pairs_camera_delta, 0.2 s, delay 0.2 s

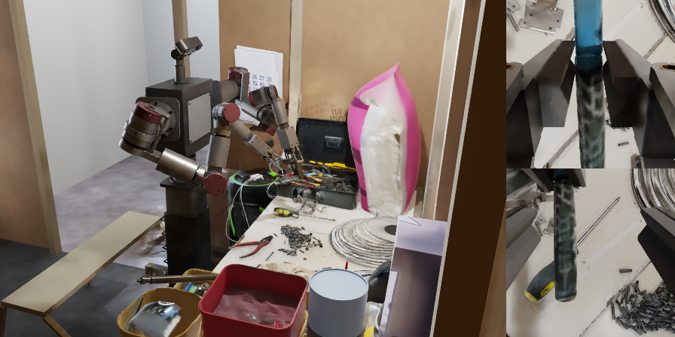R 122 2 1891, 69 58 43, 40 19 -90, 58. L 187 27 1955, 30 95 11, 40 -2 -92, 17. Camera 881, 0 -94 -34

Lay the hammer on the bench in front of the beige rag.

R: position x=+7 y=+30 z=+27 rotation rx=-6.4 ry=-5.1 rz=+11.6 grip=-1 | L: position x=+0 y=+0 z=+0 grip=-17
